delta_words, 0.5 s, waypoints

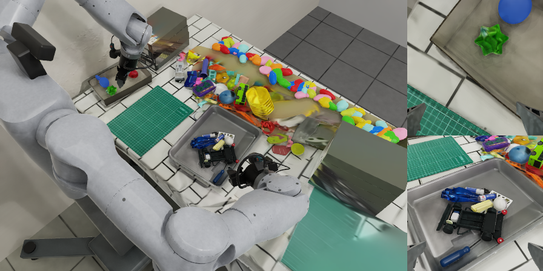R 117 862 488, -29 60 74, 93 1 37, 78. L -313 941 911, -34 94 -4, 20 12 97, 72. Camera 1050, 0 82 57, 100 0 0

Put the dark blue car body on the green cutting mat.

R right 0 L right 168 up 5 near 124 tipnear 5 ccw 23 tipright 16 open 1
